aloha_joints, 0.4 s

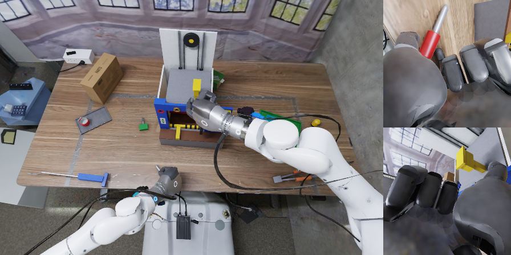R joints -31 -53 -20 -139 -102 50 10, 527 -35 321, 93 0 -36, -7 -98 -17, 63, tips -62 -122 240, -59 -198 240, -21 -141 139, -5 -146 136, 10 -156 126. L joints 71 53 33 -135 102 -18 -33, 338 105 14, 48 38 -79, 62 -79 0, 38, tips -48 139 229, -48 187 228, -19 147 133, 2 149 132, 19 156 121. Camera 150 12 880, 44 -1 -90, 1 -100 2
[1.247, 0.933, 0.576, -2.360, 1.780, -0.314, -0.576, 0.39, -0.048, 0.139, 0.229, -0.048, 0.187, 0.228, -0.019, 0.147, 0.133, 0.002, 0.149, 0.132, 0.019, 0.156, 0.121, -0.548, -0.932, -0.354, -2.428, -1.774, 0.874, 0.173, 0.67, -0.062, -0.122, 0.240, -0.059, -0.198, 0.240, -0.021, -0.141, 0.139, -0.005, -0.146, 0.136, 0.010, -0.156, 0.126]

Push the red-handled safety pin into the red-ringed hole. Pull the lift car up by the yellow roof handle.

[1.247, 0.933, 0.576, -2.360, 1.780, -0.314, -0.573, 0.42, -0.048, 0.140, 0.229, -0.048, 0.187, 0.228, -0.019, 0.147, 0.133, 0.002, 0.149, 0.132, 0.019, 0.156, 0.121, -0.463, -0.832, -0.479, -2.350, -1.851, 0.884, 0.181, 0.70, -0.062, -0.122, 0.240, -0.059, -0.198, 0.240, -0.021, -0.141, 0.139, -0.005, -0.146, 0.136, 0.010, -0.156, 0.126]
